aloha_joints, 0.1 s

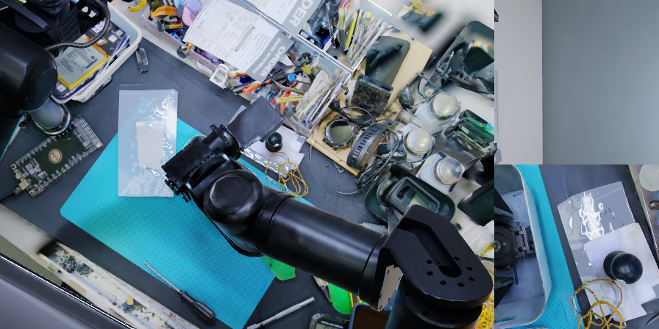R joints -57 -17 107 -95 -150 -18 -68, 300 24 18, 0 0 -100, -34 -94 0, 59. L joints 0 10 0 -117 10 43 -6, 558 228 230, 94 -15 -30, -15 -99 2, 107. Camera 214 -90 1010, 14 8 -99, 49 -87 0
[0.007, 0.167, 0.008, -2.038, 0.173, 0.744, -0.097, 1.00, -1.002, -0.302, 1.870, -1.654, -2.618, -0.315, -1.191, 0.55]

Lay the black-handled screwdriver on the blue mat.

[0.007, 0.167, 0.008, -2.038, 0.173, 0.744, -0.097, 1.00, -1.009, -0.309, 1.864, -1.680, -2.618, -0.324, -1.206, 0.55]
